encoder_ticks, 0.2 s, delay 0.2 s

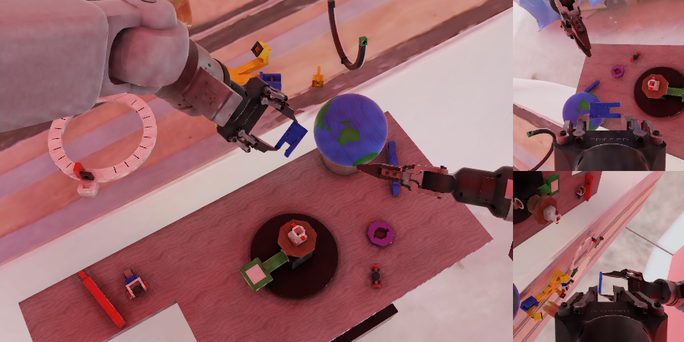R joints 31 33 -95 94 -58 21 47, 478 -60 197, 10 98 -17, -51 20 84, 23. L joints 107 60 -53 -102 -54 -15 28, 516 65 193, 23 -53 -82, -74 45 -50, 50. Camera 99 29 882, 45 8 -89, 18 -98 0
2397,2427,972,3112,1394,2292,2584,23,3264,2736,1449,893,1439,1881,2367,50

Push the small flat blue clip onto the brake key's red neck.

2397,2427,972,3112,1394,2292,2584,23,3285,2804,1396,895,1533,1803,2367,8
